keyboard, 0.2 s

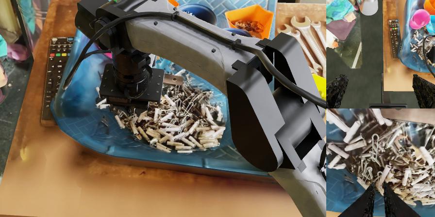R -55 674 436, -2 100 1, 99 2 -12, 15. L -301 421 411, 2 90 45, 100 1 -6, 94. Camera 717, 0 84 55, 100 0 0

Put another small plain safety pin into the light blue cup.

R> f6 s1 k1 x1
